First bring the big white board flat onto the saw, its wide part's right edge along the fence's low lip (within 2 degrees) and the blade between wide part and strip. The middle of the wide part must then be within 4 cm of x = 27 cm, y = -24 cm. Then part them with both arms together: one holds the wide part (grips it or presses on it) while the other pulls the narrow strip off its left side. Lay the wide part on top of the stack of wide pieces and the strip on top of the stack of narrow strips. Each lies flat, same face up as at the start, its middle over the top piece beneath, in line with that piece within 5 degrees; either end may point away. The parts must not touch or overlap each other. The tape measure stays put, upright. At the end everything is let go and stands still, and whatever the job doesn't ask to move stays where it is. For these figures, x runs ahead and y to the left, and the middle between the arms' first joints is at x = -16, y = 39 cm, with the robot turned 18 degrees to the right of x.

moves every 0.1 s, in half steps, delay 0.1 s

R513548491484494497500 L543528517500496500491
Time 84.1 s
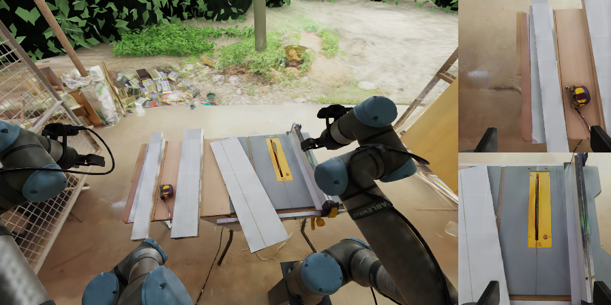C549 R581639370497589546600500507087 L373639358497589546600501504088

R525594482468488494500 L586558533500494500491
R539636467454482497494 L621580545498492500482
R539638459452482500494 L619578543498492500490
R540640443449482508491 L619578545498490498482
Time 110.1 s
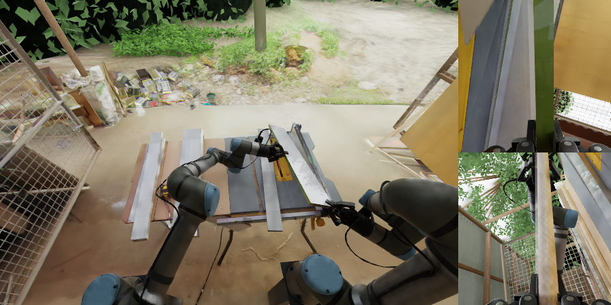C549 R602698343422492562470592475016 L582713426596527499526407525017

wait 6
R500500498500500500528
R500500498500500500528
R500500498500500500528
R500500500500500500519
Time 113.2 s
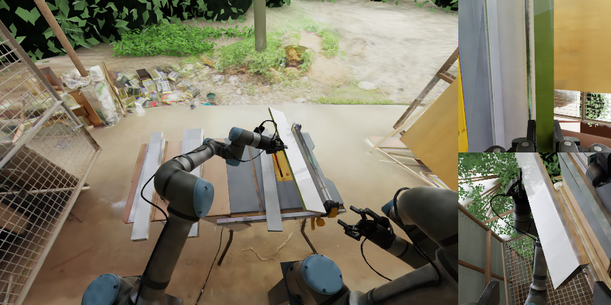C549 R616699332422492562471592475088 L578700425591541505541409503017

L498494500
L498496500
L500494502
L500494502
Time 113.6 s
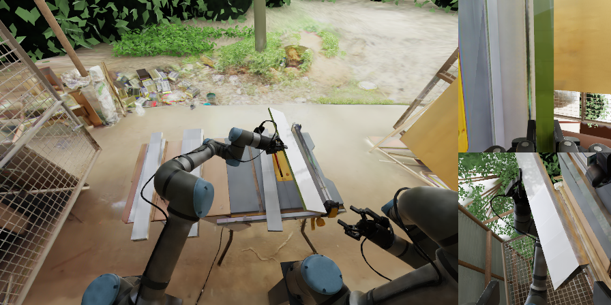C549 R617699332422492562471592475088 L578700425591541505541409503017

L500496502
hold
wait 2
L448496498
L396496494
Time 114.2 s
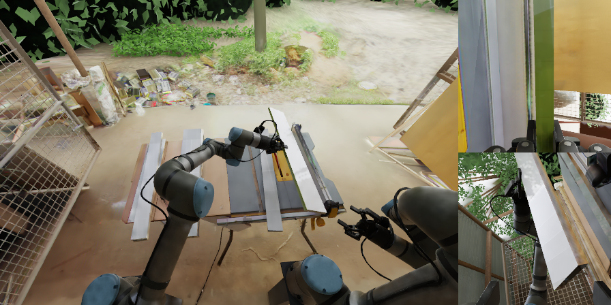C549 R617699332422492562471592475088 L577699425591541506541409503017

L354494491
L356494489
L357496487
L357498487
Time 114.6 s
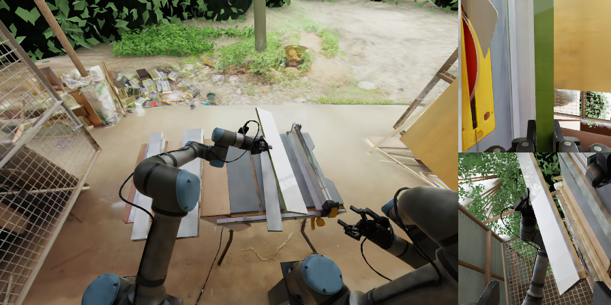C549 R617699332422492562471592475088 L553698424591541506541409503017

L355500485500500502490
L353500485500502504490
L351502481
L351502481498502504490
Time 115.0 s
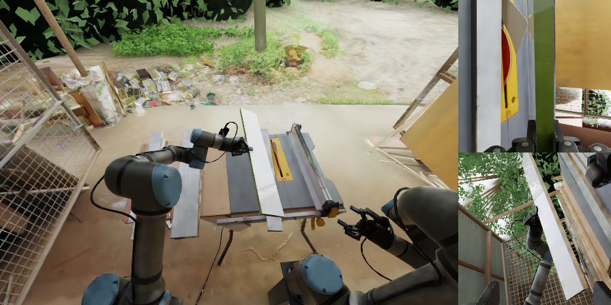C549 R617699332422492562471592475088 L526698421591542505542409502017

L351504481498500504490
L351502481500500506490
L349504481
L349504479500500504490
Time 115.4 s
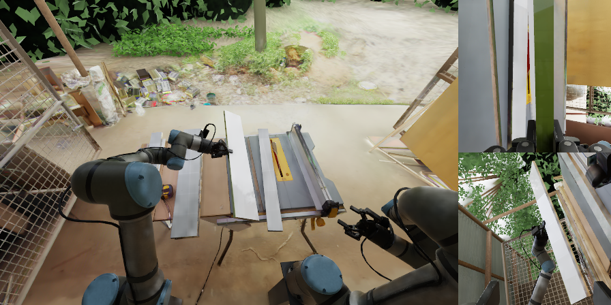C549 R617699332422492562471592475088 L499698418589545505545411503017

L349506481498500504490
L349504481498500506490
L349504481
L349504479500502504490
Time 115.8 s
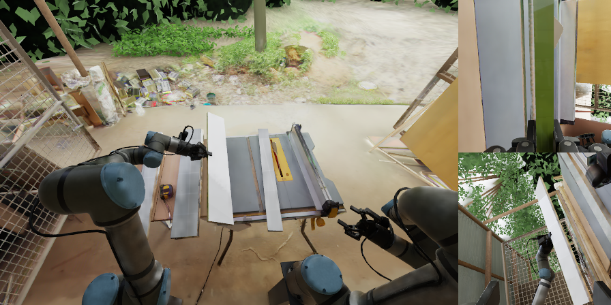C549 R617699332422492562471592475088 L467698414588548505548412503017

L359508481500502504490
L365512484
L384518489
L394524490
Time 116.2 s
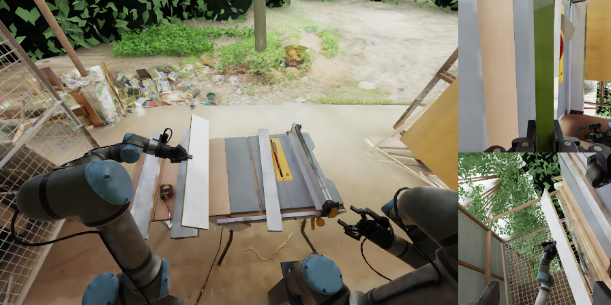C549 R617699332422492562471592475088 L445699411587550504549413503017

L412532493
L416538494
L450544496
L478546496
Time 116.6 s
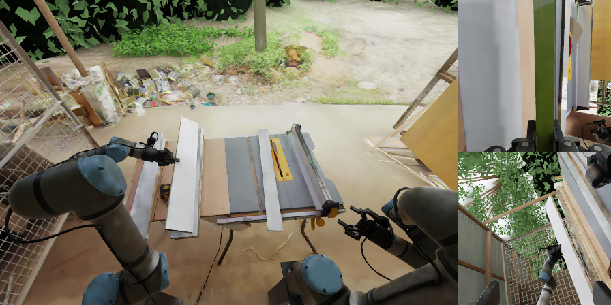C549 R617699332422492562471592475088 L429704410587550504550413503017

L500542498
L502534498
L500524498
L500520496
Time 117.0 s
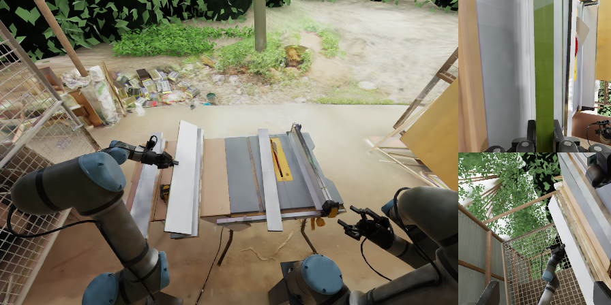C549 R617699332422492562471592475088 L427710410587550504550413502017

L498518496498500500514
L496520498
L494526498498500500513
L494532496
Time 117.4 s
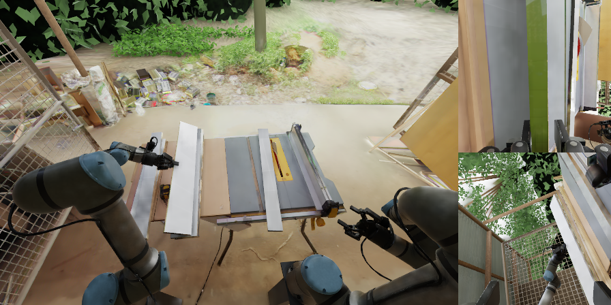C549 R617699332422492562471592475088 L427712410587550504550413502028

L494538496498500500508
L496542496498500500508
L498544496498500500515
L502544496496500500506
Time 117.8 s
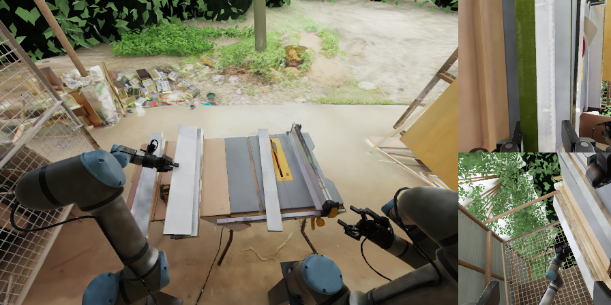C549 R617699332422492562471592475088 L426718410586550504550413502039

L504540496496500500512
L506536496498500500505
L506526496498500500506
L506518496
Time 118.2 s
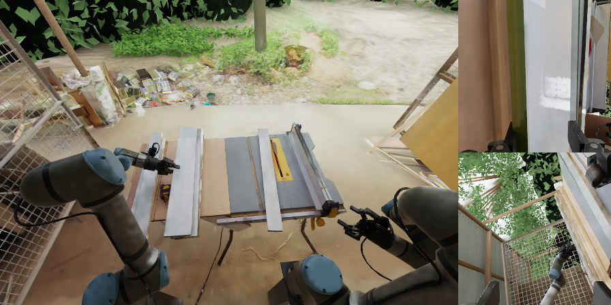C549 R617699332422492562471592475088 L426723410586550504550414503051

L504510496
L502508496
L502508494
L502508496
L502508496
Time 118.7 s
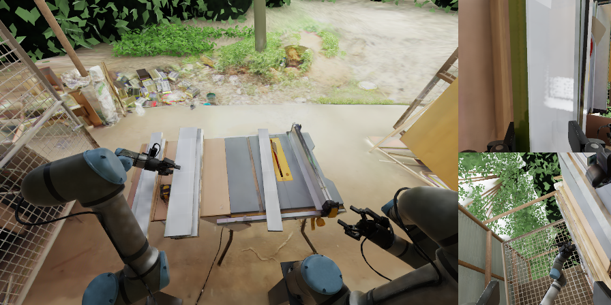C549 R617699332422492562471592475088 L426724410586550504550414503052

L502506496
hold
hold
hold
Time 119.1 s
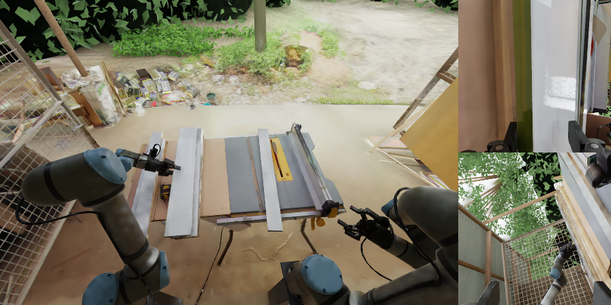C549 R617699332422492562471592475088 L426725410586550504550414504052

hold
L478488498
L456474499
L446448500
L456432501
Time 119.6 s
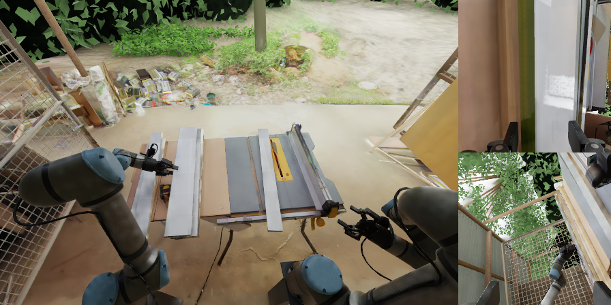C549 R617699332422492562471592475088 L422723409586550503550413504052

L480406502
L498392504502500502500
L544406505505500512500
L578434508507500519500
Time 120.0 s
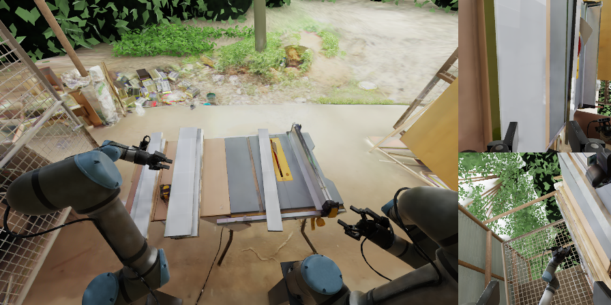C549 R617699332422492562471592475088 L419707410586551504551414504052

L622474509508498529509
L640494511507498535509
L658506510509498539513
L656506512509498539506
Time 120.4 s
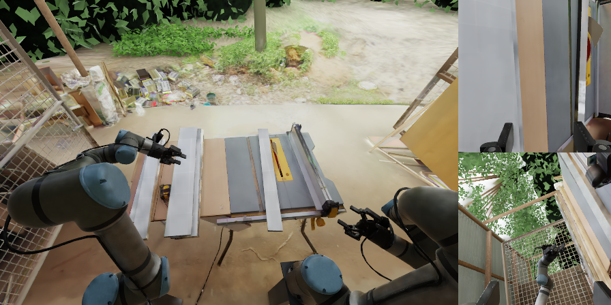C549 R617699332422492562471592475088 L441702411575566507566425501061

L656506512509498539511
L656508512509498539506
L655508514509498539511
L655508514509498537505
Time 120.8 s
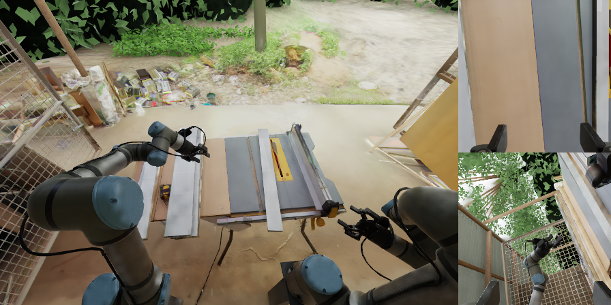C549 R617699332422492562471592475088 L469704413556582512583444497072

L655506516509498537510
L655508514509498537505
L651514514509498537508
L646520511507500535500
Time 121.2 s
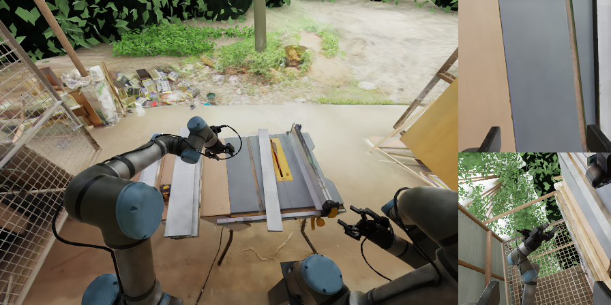C549 R617699332422492562471592475088 L498706416535592517594465496083

L637528512508500529505
L632532510506500525500
L624540509506498521500
L620544509505498518500
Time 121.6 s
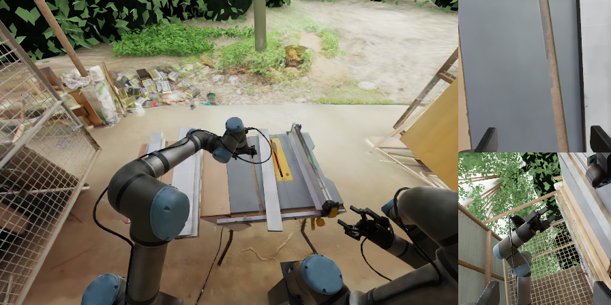C549 R617699332422492562471592475088 L523711418518596522598483495088

L618550509505498516500
L616550507503500516500
L616552507503500516500
L616550509503500516500
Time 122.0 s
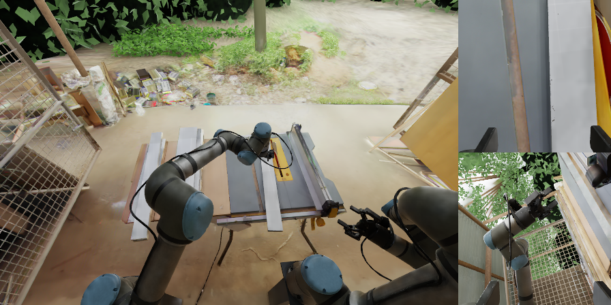C549 R617699332422492562471592475088 L544720419507597524600494495088

L574532506503500510500
L530514502
hold
L500494502
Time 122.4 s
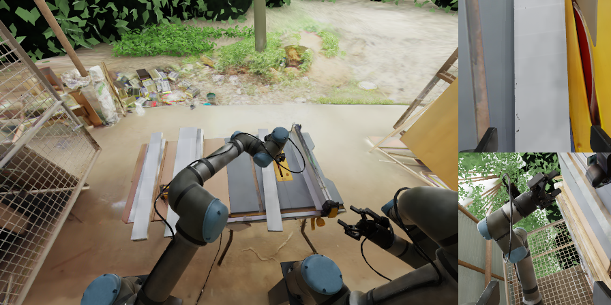C549 R617699332422492562471592475088 L556726420501597525600500495088

L500494502
L500494502
L500494502
L500494502
L500496502
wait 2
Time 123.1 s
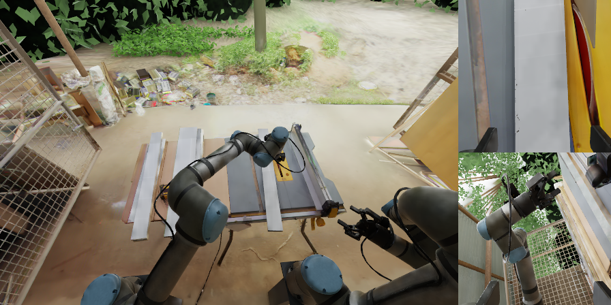C549 R617699332422492562471592475088 L556725420501597526600500495088

hold
L500524498
L498548498
L498568496
L496576496
L498562496
